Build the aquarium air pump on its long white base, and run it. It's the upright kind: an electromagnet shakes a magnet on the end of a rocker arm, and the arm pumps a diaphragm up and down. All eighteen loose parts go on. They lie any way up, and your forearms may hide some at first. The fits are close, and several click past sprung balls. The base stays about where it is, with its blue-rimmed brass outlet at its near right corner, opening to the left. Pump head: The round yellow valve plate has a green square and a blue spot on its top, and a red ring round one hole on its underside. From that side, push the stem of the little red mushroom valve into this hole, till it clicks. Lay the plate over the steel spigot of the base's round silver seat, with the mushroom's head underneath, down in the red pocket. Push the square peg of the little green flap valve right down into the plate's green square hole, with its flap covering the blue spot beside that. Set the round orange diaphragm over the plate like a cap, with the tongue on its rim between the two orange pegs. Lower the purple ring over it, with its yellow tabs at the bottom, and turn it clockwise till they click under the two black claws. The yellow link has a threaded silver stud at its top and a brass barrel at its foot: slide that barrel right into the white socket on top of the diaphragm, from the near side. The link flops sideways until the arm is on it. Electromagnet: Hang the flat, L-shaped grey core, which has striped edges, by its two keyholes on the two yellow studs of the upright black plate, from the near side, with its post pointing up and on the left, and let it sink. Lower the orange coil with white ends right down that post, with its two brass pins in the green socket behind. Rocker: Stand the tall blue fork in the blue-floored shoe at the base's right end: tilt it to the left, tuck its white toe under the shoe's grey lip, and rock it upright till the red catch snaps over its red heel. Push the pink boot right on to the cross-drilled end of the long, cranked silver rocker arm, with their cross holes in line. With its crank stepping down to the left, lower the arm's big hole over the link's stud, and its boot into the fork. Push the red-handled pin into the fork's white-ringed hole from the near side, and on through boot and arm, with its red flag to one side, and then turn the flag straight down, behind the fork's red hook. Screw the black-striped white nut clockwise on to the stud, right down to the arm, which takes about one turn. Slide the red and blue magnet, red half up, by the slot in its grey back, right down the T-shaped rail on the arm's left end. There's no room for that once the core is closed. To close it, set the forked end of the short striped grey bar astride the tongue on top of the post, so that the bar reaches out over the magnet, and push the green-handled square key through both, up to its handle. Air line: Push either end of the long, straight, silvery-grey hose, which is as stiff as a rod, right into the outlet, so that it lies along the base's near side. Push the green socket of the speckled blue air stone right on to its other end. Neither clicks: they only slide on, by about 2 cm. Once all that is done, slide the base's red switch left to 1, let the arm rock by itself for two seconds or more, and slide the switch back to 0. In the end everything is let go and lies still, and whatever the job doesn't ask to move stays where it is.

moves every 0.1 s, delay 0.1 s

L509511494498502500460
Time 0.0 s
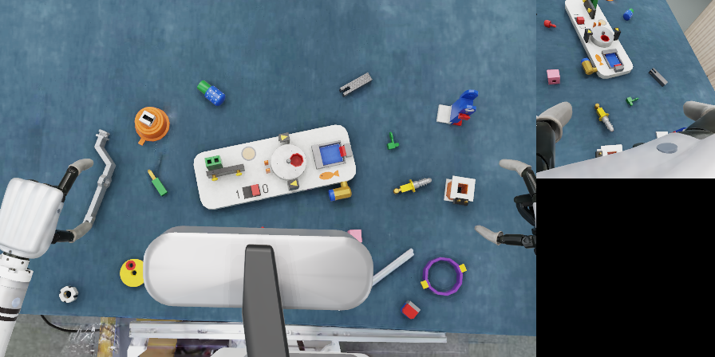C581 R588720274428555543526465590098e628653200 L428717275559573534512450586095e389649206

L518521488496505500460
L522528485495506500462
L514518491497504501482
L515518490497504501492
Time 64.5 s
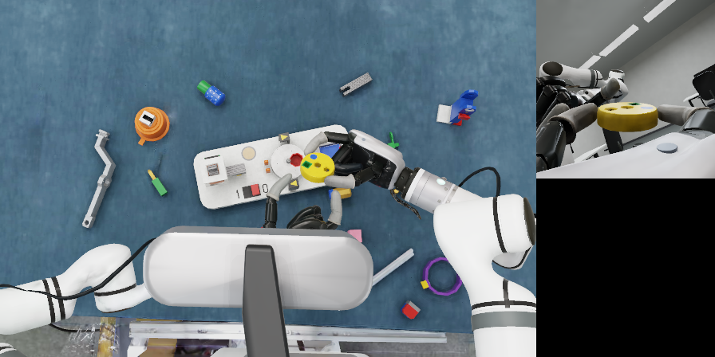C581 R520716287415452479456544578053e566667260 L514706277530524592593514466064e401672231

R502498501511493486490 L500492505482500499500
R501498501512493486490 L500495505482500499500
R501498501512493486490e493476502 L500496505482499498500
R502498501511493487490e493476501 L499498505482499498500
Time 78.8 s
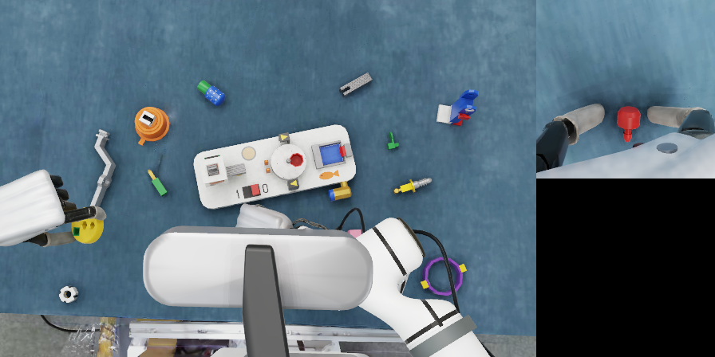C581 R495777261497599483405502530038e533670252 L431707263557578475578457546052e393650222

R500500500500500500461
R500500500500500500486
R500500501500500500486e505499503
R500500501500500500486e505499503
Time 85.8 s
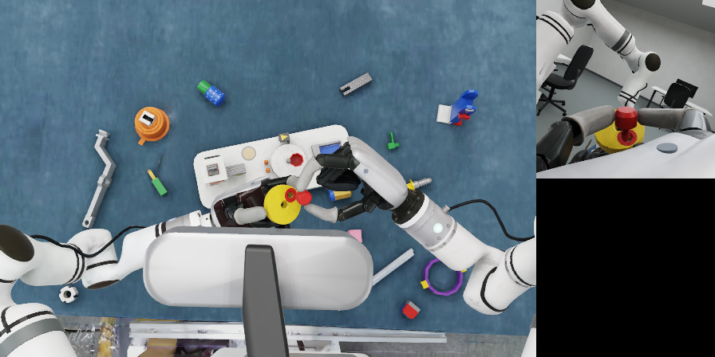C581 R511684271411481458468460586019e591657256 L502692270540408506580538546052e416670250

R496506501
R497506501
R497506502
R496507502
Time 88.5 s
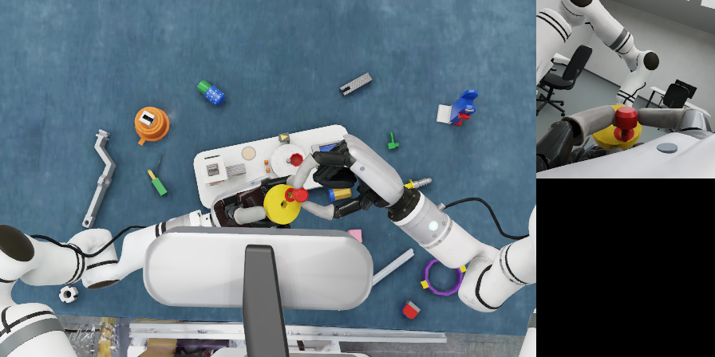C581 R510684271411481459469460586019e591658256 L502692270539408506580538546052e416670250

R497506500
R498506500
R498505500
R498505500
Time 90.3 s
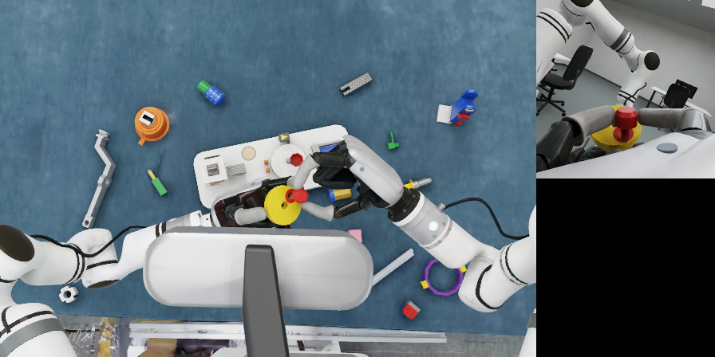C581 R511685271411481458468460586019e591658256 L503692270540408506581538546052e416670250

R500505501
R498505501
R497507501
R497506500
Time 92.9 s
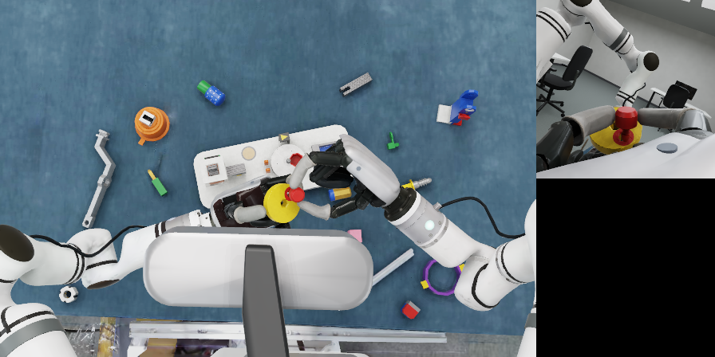C581 R509685271411480458468460586019e590659256 L502692270540408507580538546052e416670250

R499505502
R499505502
R500505502
R500505502
R500505502
R500505502
R500505502
R500505502
R500505502
R500505502
R500505502
R501504502499501497490
R503503502499501496490
R502503502497503496490
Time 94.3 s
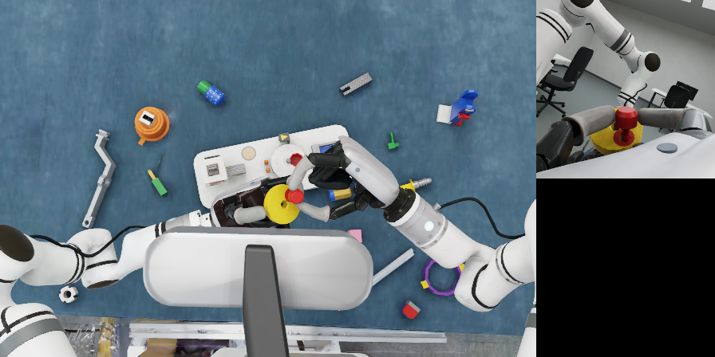C581 R509684271412481458467460586019e590659256 L502692270540408506580538546052e416670250

R501503503494506496490
R501504504494502496490
R502504503496496497490
R502504503500493499490
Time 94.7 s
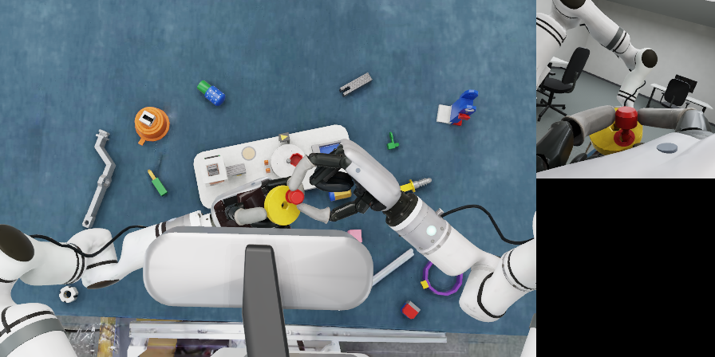C581 R509684271410481460468467589019e591656256 L503692270540408506580538546052e416670250

R501505503503492501490
R500505502504496503490
R499504501503501503490
R499504501501506502490
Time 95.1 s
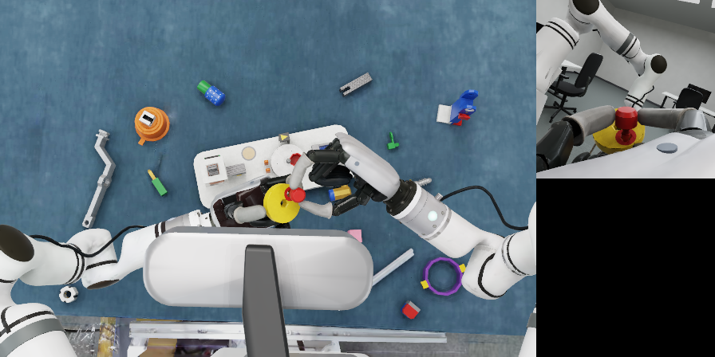C581 R509684271414479453462463585019e590656256 L502692270540408506580538546052e416670250

R500504501499509501490
R500504502498508499490
R500504502499506496490
R500505503500500494490
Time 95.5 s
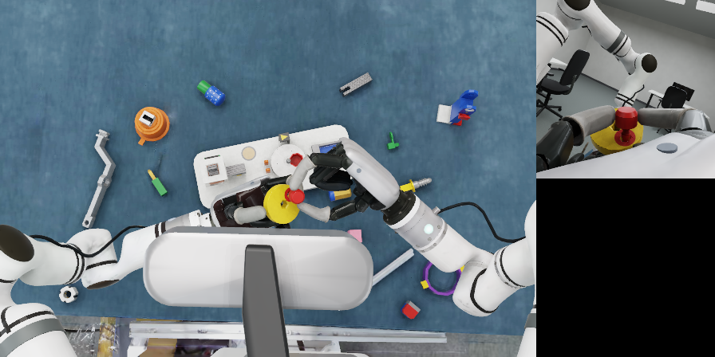C581 R509684271411479460470462588019e590659256 L502692270540408506580538546052e416670250

R500505503500495492490
R500505503501493493490
R501505503499493496490
R501506503499500500490
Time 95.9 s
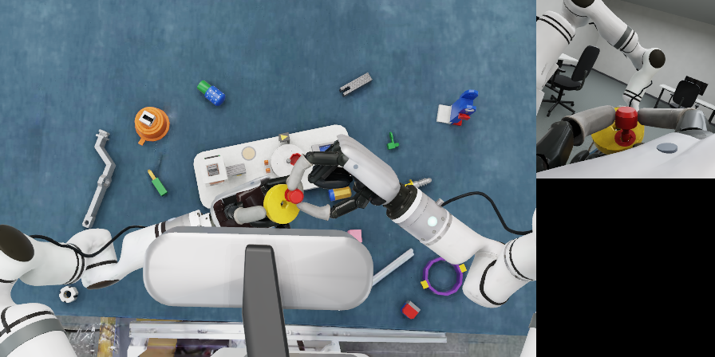C581 R509684271413483453461465585019e590655256 L502692270540408506580538546052e416670250

R501506502500506503490
R501505502498505503490
R500505503
R500504503
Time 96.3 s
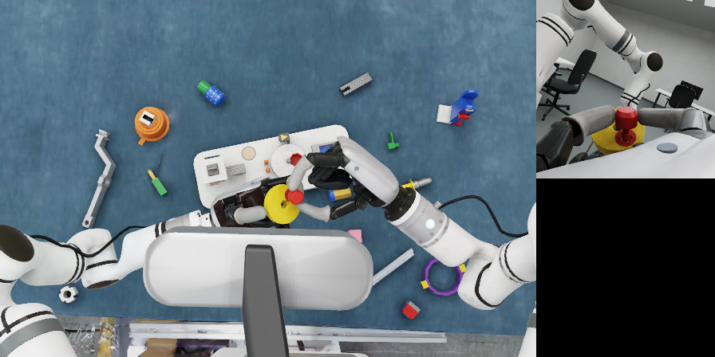C581 R509685271412480456465463586019e590657256 L502692270540409506580538546052e416670250

R501504503
R501504503
R501504503
R501504503
R501504503
R501504503
R501504503
R501504503
R501504503
R501504503
R502504502501501501490
R504503501502500504490
R503503501498502501490
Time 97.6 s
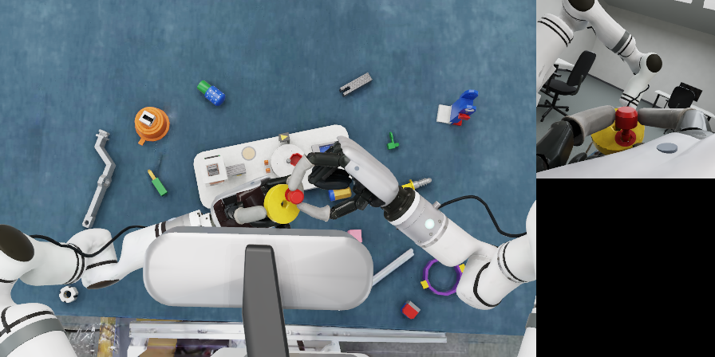C581 R509685271413478456466462586019e590658256 L502692270540409506580538546052e416670250

R501503502494505497490
R501503502493501496490
R501504502494495497490
R501504502498492500490
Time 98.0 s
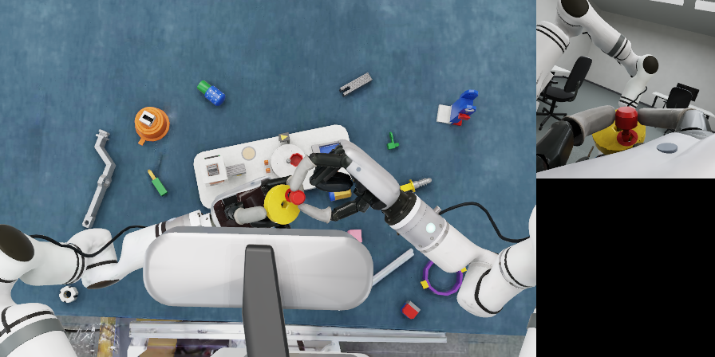C581 R509685271413475458466468589019e591658256 L502692270540408506580538546052e416670250

R501504502502490502490
R500505501504495504490
R499504501504501505490
R499504500502507504490
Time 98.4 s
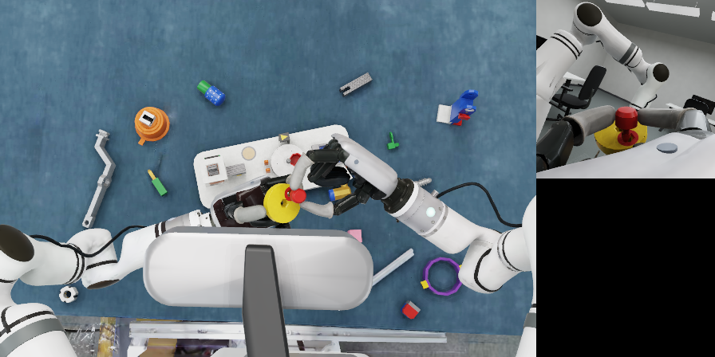C581 R510685271418472450460464585019e589659256 L502692270540408506580538546052e416670250

R500504501501511502490
R501504501500509498490
R501504502500506494490
R500504503500500492490
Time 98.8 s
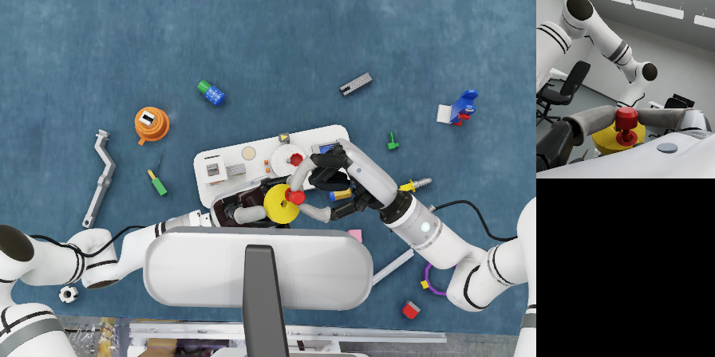C581 R509685270413473458470461587019e590662256 L502692270540408506580538546052e416670250

R500504503499495491490
R501504503498493493490
R502504502497493495490
R501505502499499500490
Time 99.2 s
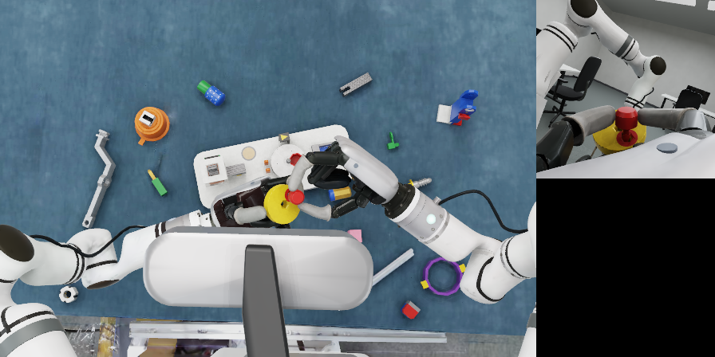C581 R509685271415477452461466586019e590657256 L502692270540408506580538546052e416670250

R501505502501505504490
R501504502500505504490
R500504502
R500504502
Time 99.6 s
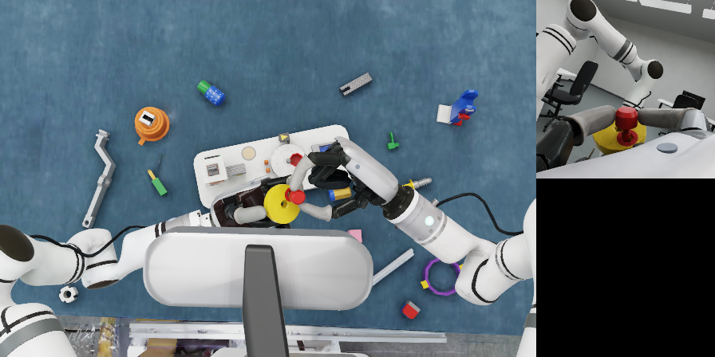C581 R509685271415474454465464586019e590660256 L502692270540408506580538546052e416670250

R500504502
R500504502
R500504502
R500504502
R501504502
R501504502
R500504502
R500504502
R501504502
R501504502
R504501501
R507498499
R508495499
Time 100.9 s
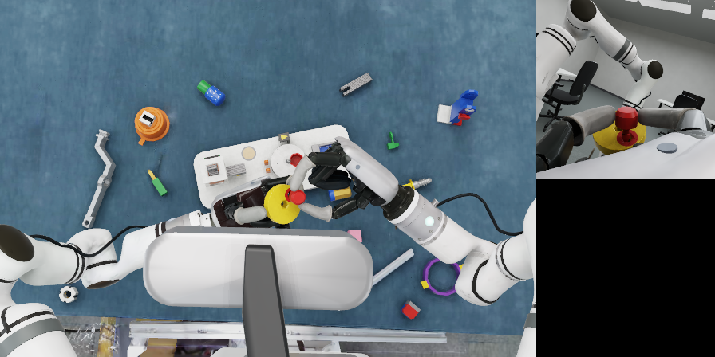C581 R510685271415474455465464587019e590660256 L502692270540408506580538546052e416670250

R508492498
R505493498 L501503500
R502495498 L501504501
R501497499 L501504501
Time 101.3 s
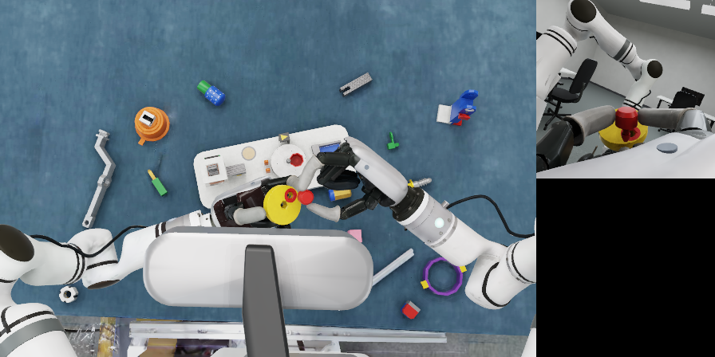C581 R512684271414475455465465587019e592657255 L502691270539408506581537546052e416670250

R501497499 L500503501
R501497499
R501497499
R500498499
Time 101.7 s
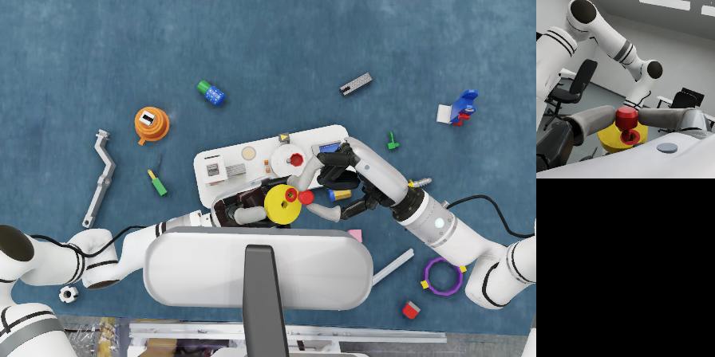C581 R512683270414475455465465587019e592657255 L502691270539408506581537546052e416670250

hold
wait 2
R500499500498496504490
R499499500496493508490
R498500500496492509490
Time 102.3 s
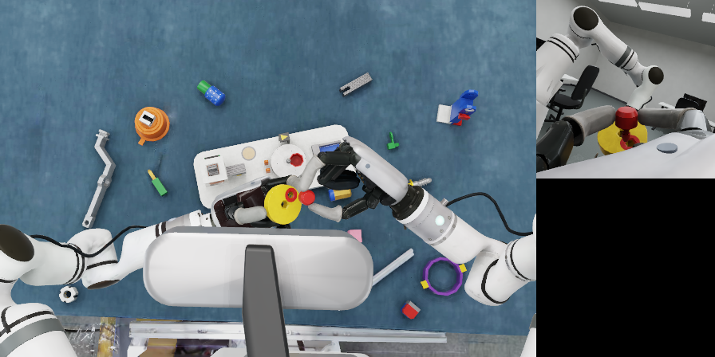C581 R512682270417470453463465586019e591658256 L502692270539408506580538546052e416670250

R498500499496492509490
R498500499498495505490
R499501499
hold
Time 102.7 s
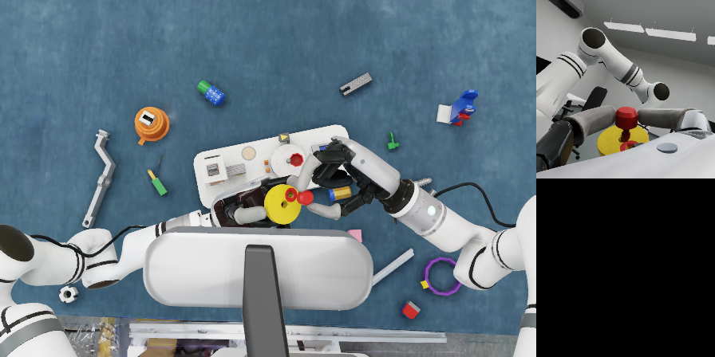C581 R512682270425461447459465584019e589663256 L502692270539408506580538546052e416670250

hold
hold
R499501500503505496490
R499501501505510492490
R501499502502507495490
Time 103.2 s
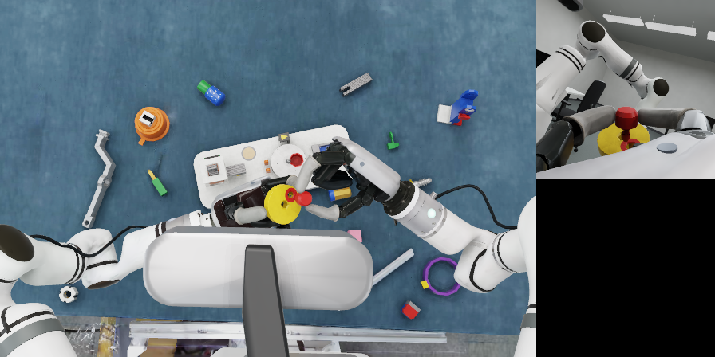C581 R512683270421466450462464585019e590663256 L502692270539408506580538546052e416670250

R501499501
hold
hold
R500502501497498498490
R499503501493496497490
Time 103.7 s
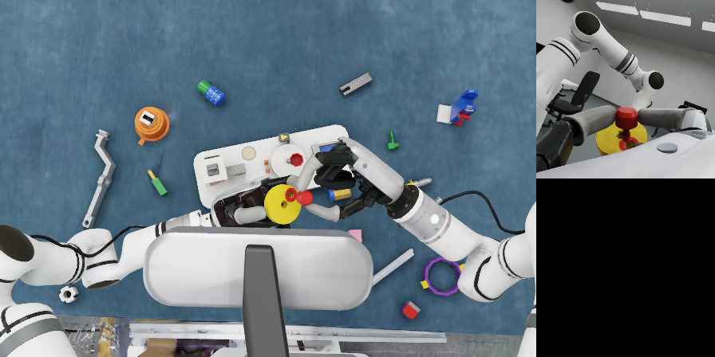C581 R512683270419468452463466586019e591660256 L502692270539408506580538546052e416670250

R497504502496497498490
R497505502
R497505502
R497505501
